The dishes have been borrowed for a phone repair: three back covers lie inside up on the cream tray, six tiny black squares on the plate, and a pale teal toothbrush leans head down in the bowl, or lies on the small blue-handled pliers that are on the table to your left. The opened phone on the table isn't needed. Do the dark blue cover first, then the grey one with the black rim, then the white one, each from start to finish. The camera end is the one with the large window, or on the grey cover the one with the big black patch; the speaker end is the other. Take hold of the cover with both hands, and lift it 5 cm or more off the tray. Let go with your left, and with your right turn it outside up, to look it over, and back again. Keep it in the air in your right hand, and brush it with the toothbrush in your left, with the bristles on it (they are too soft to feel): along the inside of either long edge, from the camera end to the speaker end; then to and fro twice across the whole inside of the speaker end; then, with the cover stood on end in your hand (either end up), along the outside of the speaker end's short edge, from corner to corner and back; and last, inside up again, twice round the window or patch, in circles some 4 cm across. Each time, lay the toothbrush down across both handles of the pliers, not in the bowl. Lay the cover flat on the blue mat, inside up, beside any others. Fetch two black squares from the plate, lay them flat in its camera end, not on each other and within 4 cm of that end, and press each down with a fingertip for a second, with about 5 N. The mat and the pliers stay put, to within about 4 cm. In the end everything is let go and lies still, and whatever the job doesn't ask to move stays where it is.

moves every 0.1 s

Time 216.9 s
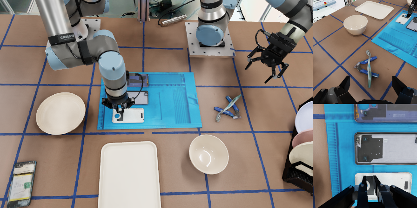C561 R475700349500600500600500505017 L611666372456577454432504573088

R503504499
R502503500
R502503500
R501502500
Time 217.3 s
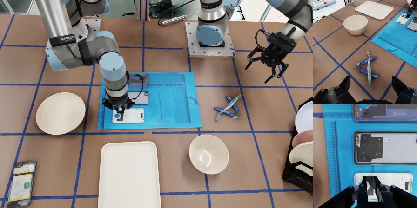C561 R475701349500600500600500505017 L611666372456577454432504573088

R501502501
R501501500
hold
hold
hold
hold
hold
hold
R501500501
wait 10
R501501501
hold
hold
hold
hold
hold
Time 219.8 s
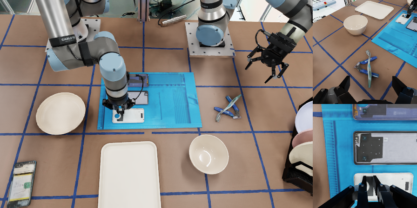C561 R475702349500600500600500505017 L611666372456577454432504573088

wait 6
R501494501
R501488501
R501489483
R501489465
R501494461
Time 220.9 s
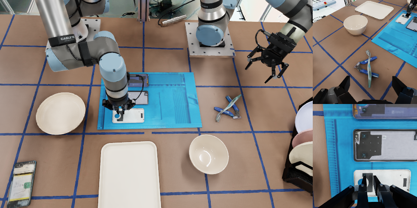C561 R475700346500600500600500505017 L611666372456577454432504573088

R500500465
R500503477
R500504488
R500504495
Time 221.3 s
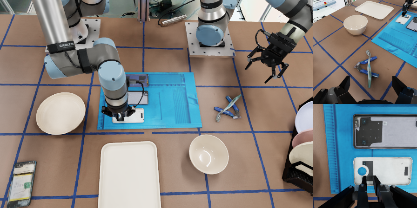C561 R476700340500600500600500505017 L611666372456577454432504573088

R500504498
R500503498
R500503499
R500502499
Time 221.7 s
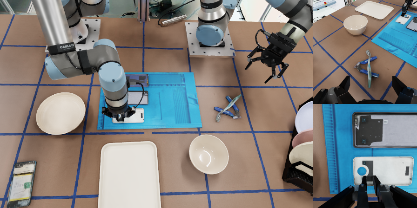C561 R476701339500600500600500505017 L611666372456577454432504573088

hold
hold
hold
hold
hold
hold
hold
R500501500
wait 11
R500495501
R500489501
R500481501
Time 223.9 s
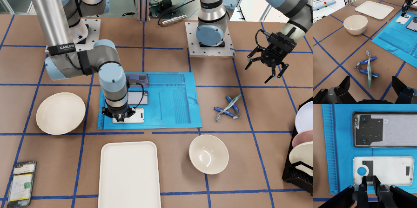C561 R476701339500600500600500505017 L611666372456577454432504573088

R500475500
R498459503499500500540
R495446507499500500540
R490436515499500500540
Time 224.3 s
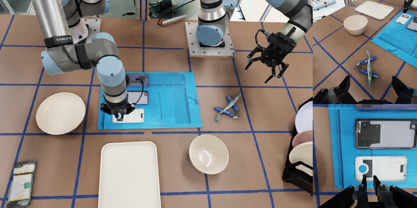C561 R475693340500600500600500505021 L611666372456577454432504573088

R485430521499500500540
R485438522499500500540
R486449521500500500540
R490466515500500500534
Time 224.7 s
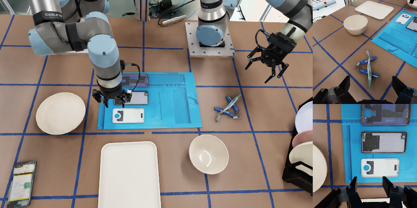C561 R472679345500600500600500505059 L611666372456577454432504573088

R494479510500500500532
R497488505500500500528
R498493503500500500518
R499496502500500500505
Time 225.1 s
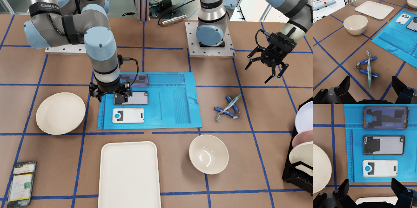C561 R470675346500600500600500505089 L611666372456577454432504573088

R500497501
R500498501
hold
hold
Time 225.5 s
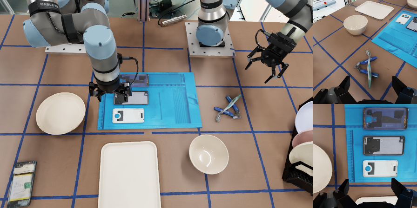C561 R470674347500600500600500505089 L611666372456577454432504573088

hold
hold
hold
hold
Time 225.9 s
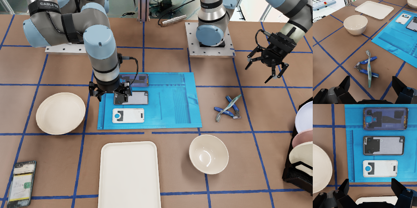C561 R470674347500600500600500505089 L611666372456577454432504573088

hold
hold
hold
hold
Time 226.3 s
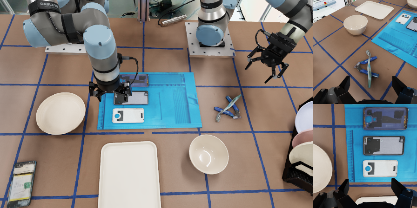C561 R470674347500600500600500505089 L611666372456577454432504573088

hold
hold
hold
hold
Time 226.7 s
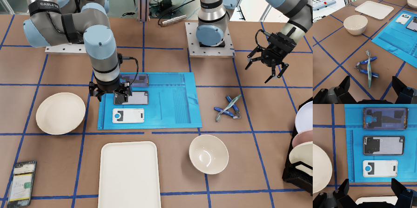C561 R470674347500600500600500505089 L611666372456577454432504573088

done
